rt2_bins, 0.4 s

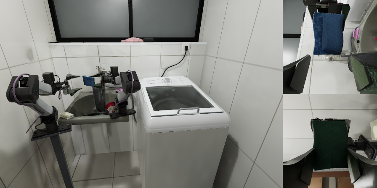R 170 -57 245, 37 93 -1, 0 -1 -100, 64. L 184 29 240, -4 -100 0, -1 0 -100, 87. Camera -873 43 535, 83 -41 -38, -45 -90 0

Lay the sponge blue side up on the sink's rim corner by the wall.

0 128 128 128 128 129 128 185 128 128 128 128 128 128 1
